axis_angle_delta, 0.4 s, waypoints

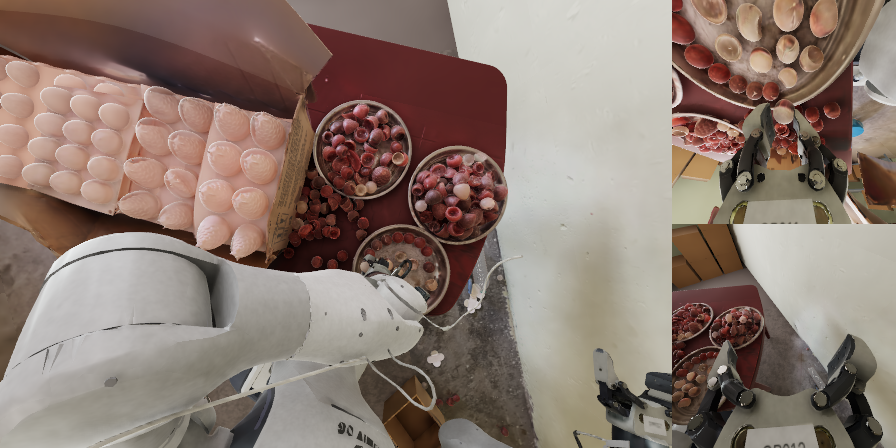R 456 -350 297, 92 25 -29, 25 -97 -2, 126. L 317 57 83, 6 3 -100, -100 6 -6, 26. Camera 389 200 704, -3 -2 -100, 53 -85 0

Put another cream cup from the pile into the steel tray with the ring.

left position: -3.1 -8.9 -0.7; rotation: -0.60 0.65 -0.47 11.5; gripper: 2.0
